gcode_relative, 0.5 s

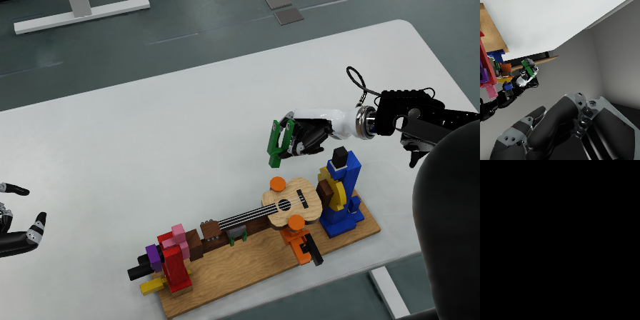R 492 -30 121, -17 98 -11, 95 13 -30, 14, tips -46 126 177, -52 166 196, -52 124 145, -72 130 134, -91 136 124. L 432 364 211, 51 -85 -15, 85 45 28, 34, tips 52 108 185, 55 179 196, 55 125 144, 76 130 135, 96 133 126. Camera -14 172 858, 56 -15 -82, -26 -97 0

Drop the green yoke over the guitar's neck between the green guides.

T1 G91 G1 X1.9 Y6.2 Z27.5 A4.3 B5.2 C-0.5 S0.0
T2 G91 G1 X-0.2 Y0.0 Z-0.4 A0.0 B-0.3 C-0.1 S31.1
